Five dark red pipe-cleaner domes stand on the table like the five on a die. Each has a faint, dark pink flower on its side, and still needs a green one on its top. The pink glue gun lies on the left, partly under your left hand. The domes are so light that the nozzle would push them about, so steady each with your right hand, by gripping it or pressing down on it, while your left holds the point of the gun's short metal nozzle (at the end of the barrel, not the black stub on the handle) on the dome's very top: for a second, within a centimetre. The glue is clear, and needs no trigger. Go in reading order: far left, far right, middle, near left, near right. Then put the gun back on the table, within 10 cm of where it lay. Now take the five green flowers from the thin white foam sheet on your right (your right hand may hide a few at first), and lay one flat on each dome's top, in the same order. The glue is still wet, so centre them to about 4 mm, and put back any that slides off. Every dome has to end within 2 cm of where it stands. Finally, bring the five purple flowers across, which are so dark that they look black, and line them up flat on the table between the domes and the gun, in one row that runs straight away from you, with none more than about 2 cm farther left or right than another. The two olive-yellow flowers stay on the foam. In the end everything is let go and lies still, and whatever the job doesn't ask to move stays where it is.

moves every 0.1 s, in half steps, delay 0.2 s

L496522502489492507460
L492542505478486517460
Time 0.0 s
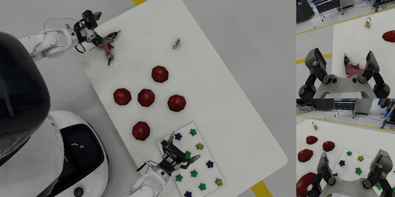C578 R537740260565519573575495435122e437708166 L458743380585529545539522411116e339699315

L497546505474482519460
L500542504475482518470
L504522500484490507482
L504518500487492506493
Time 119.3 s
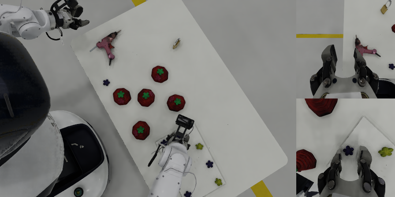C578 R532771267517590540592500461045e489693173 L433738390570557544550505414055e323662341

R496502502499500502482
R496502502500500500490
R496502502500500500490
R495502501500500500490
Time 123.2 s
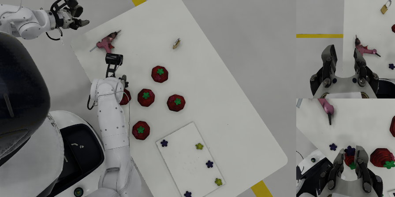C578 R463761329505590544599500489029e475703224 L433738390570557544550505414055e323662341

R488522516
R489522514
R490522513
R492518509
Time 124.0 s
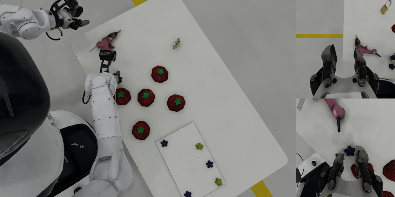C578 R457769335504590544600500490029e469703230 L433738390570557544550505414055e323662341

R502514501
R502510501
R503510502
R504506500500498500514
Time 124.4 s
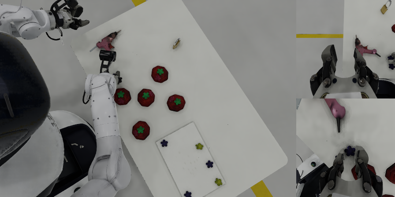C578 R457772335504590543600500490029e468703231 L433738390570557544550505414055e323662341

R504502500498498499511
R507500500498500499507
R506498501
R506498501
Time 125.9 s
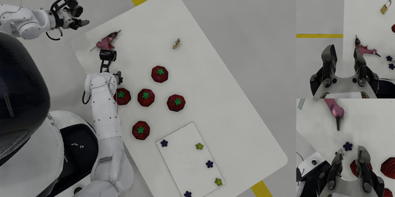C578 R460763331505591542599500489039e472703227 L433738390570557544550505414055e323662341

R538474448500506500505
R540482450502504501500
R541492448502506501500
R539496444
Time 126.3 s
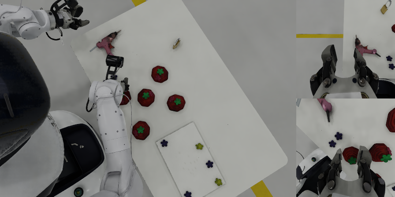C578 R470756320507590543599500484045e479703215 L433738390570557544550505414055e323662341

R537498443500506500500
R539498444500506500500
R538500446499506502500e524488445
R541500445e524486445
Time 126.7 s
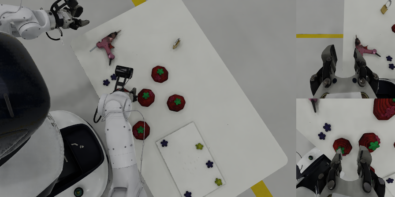C578 R478756308509590542598500480045e484702204 L433738390570557544550505414055e323662341

R542498446501504498500
R541498445500506500500
R538500446500506500500
R541498445502506501500
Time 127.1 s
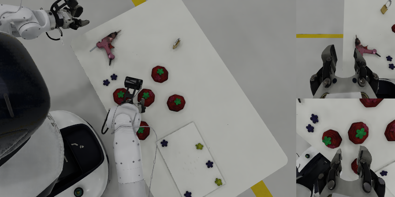C578 R486756298510590542597500477045e487700194 L433738390570557544550505414055e323662341

R539500444502506501500
R541500445500506500500
R538500446500504500500
R541498445500506500500
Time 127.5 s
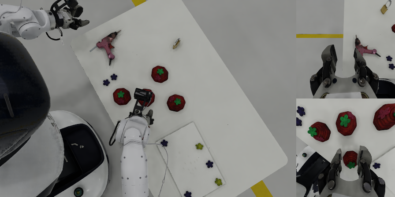C578 R495756287512590542596500473045e488697182 L433738390570557544550505414055e323662341

R542502443500506500500
R541504445500506500500
R539512444
R539516447500506500500
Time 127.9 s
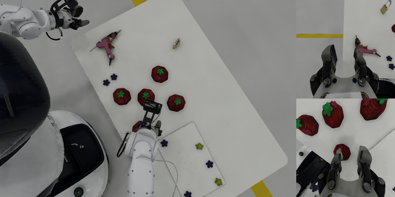C578 R505757275513590542595500469045e489692171 L433738390570557544550505414055e323662341

R537524447498506499500
R531526453498506499500
R521522466
R517522473
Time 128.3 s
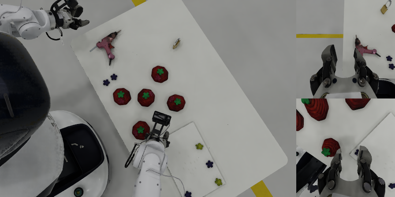C578 R511760266515590541594499466045e488689165 L433738390570557544550505414055e323662341

R515522479499502502500
R512520480
R510516483
R507512485500502500500
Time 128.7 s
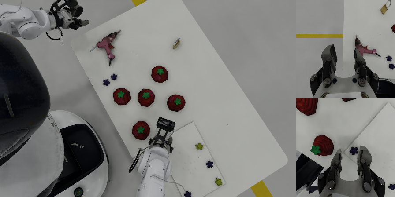C578 R514764263515590541594500465045e487688163 L433738390570557544550505414055e323662341

R505512489
R505512489
R505514489
R506514487
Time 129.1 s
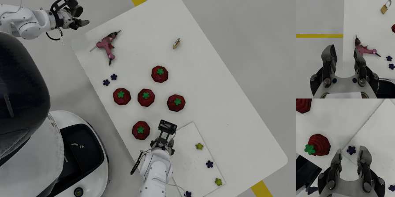C578 R516766260516590541593500464045e487687162 L433738390570557544550505414055e323662341

R503510490
R501504494
hold
hold
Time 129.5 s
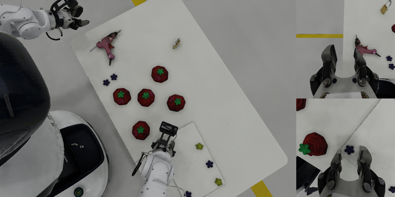C578 R516767259516590541593500464045e487687161 L433738390570557544550505414055e323662341

R499508497
R499514497
R497518498
R493514500
R496514500
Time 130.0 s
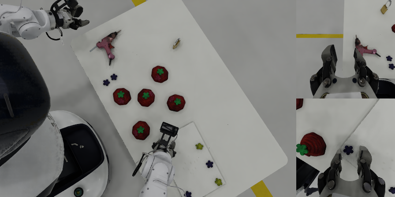C578 R517769259516590541593500464045e486688162 L433738390570557544550505414055e323662341

R496516500
R496512500499500502473
R495506501499500502473
R495502501500500500482
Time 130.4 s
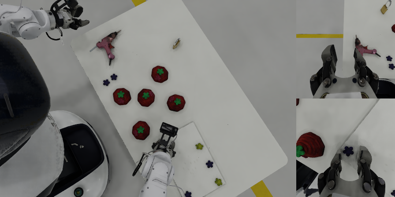C578 R517771259516590541593500464033e486689162 L433738390570557544550505414055e323662341

R495502501500500500489
R496502500500500500489
R496502500499500502489
R496502500
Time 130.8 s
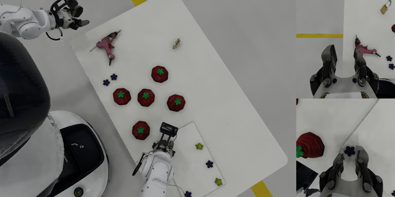C578 R517771259516590541593500463030e486689162 L433738390570557544550505414055e323662341

R496502500
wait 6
R497488501
R497474501
R495464523502498497490
R489462545
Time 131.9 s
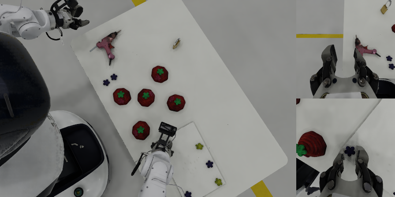C578 R514769259514591540593501464030e486689164 L433738390570557544550505414055e323662341

R477462561502496497490
R475464560501494498490
R479464562
R478466559502496497490
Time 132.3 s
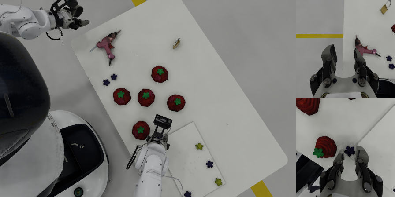C578 R509764269513591540594501467030e487691168 L433738390570557544550505414055e323662341

R475470560502496497490
R477474561504496498490
R476478563503496499490
R478482559501496498490
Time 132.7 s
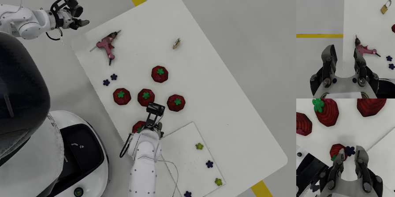C578 R501759282512590541595501470030e488696178 L433738390570557544550505414055e323662341

R477484561e494522555
R477488561502498497490e492520556
R474492562501498498490
R476494558501496498490
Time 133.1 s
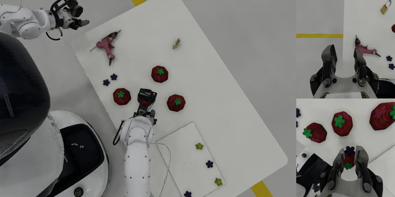C578 R494757293511590542596501473030e488699188 L433738390570557544550505414055e323662341

R477496561
R478498559499498497490
R475500560499496497490
R477502561
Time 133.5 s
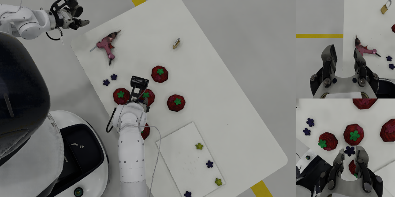C578 R487757305510590542597501476030e486701200 L433738390570557544550505414055e323662341

R478506559501498498490
R478508559501496498490
R479510557
R479514557501498498490
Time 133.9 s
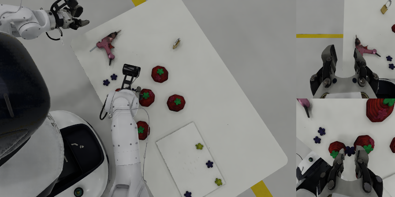C578 R480758317508590542598501479030e482702213 L433738390570557544550505414055e323662341

R479518557501496498490
R480522556
R481524554501498498490
R484524546
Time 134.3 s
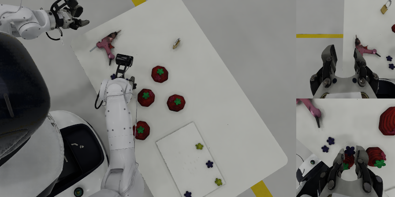C578 R472763331507590543598501483030e476702225 L433738390570557544550505414055e323662341

R494518529499498497490
R499516525
R502516524
R499514521
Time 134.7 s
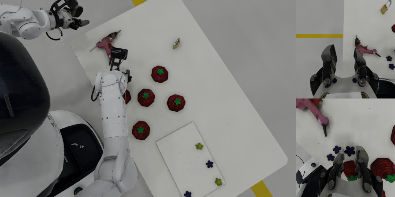C578 R468767337506590543599500485030e472700232 L433738390570557544550505414055e323662341

R502512515
R505504510
R506506509
R506508509
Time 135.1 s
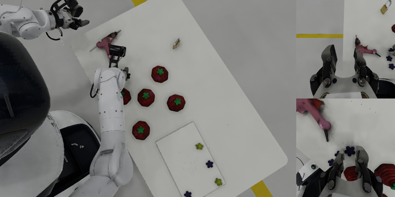C578 R466769340506590543599500484030e469699236 L433738390570557544550505414055e323662341

R506510509
R506510506
R508510502
R508510502
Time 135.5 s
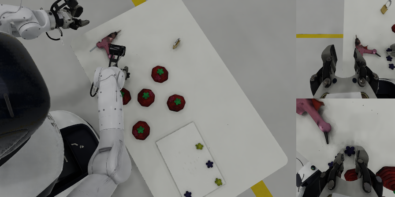C578 R466771341507590543599500484030e468699237 L433738390570557544550505414055e323662341

R508504502500502500514
R506500501500502500510
R506498501500500500506
R509498501
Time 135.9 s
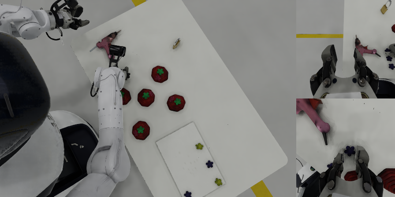C578 R466772341507590542599500484039e467699238 L433738390570557544550505414055e323662341

R509498501
R511496502
R509498501
R506500501
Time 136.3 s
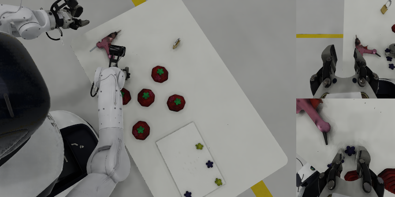C578 R466772341506590542599500485039e467699238 L433738390570557544550505414055e323662341

R504500500
hold
hold
hold
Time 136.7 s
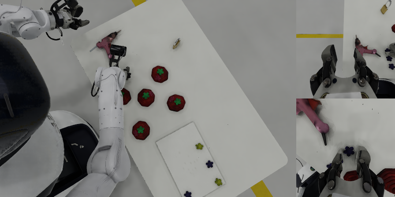C578 R467772341507590542599500484039e468699238 L433738390570557544550505414055e323662341

hold
R500486500
R500472500
R512466480503502499500
R524468456
R529472445500504500507
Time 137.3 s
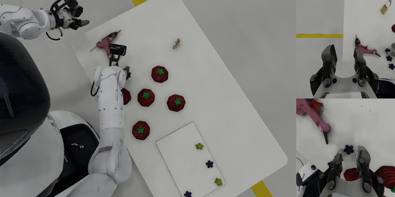C578 R469767338507590542599500484039e471700233 L433738390570557544550505414055e323662341

R523468451499504502507
R524470449501502503505
R526472446
R527476444500504500500
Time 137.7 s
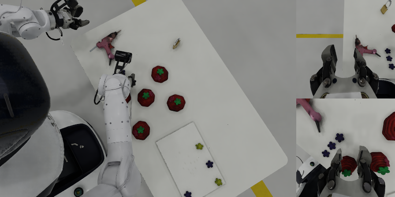C578 R475762328508591542598500482045e478701224 L433738390570557544550505414055e323662341

R526478446
R524482445
R526484441499502502500
R526488441499504502500
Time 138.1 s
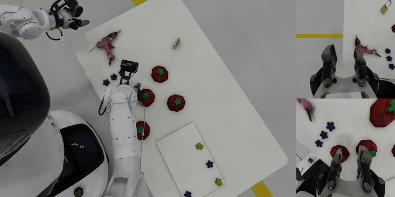C578 R481758316509591541598499480045e483702212 L433738390570557544550505414055e323662341

R528490442
R526496441502504501500
R529498441
R528500439499502502500
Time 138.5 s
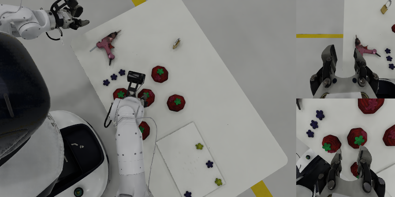C578 R489756302510591541597500477045e487700198 L433738390570557544550505414055e323662341

R529500441499504502500e515480444
R528500442e514478443
R531500442498502499500
R529498441500504500500
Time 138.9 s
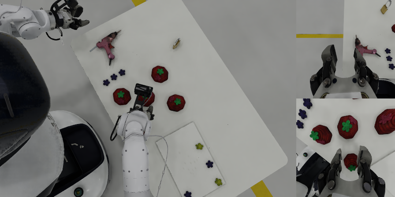C578 R495756291510591540597500475045e489698187 L433738390570557544550505414055e323662341

R529500441
R528500439499502502500
R529500441499504502500
R531500442
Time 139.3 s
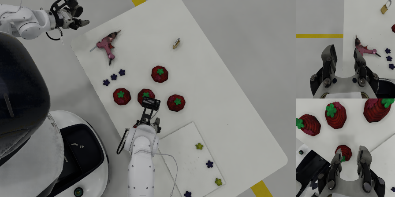C578 R501756278511591539596500473045e490693175 L433738390570557544550505414055e323662341

R530502439500504500500
R530500439
R529500441497502501500
R529500441497504501500
